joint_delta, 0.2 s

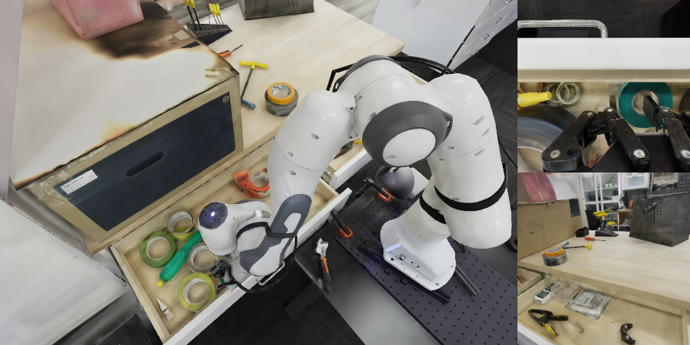R joints 36 38 18 -123 -11 153 61, 288 453 -115, -14 0 -99, 1 100 0, 40. Camera 72 540 800, 41 -35 -84, -65 -76 0

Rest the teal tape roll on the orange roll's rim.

R505521492507493513502501
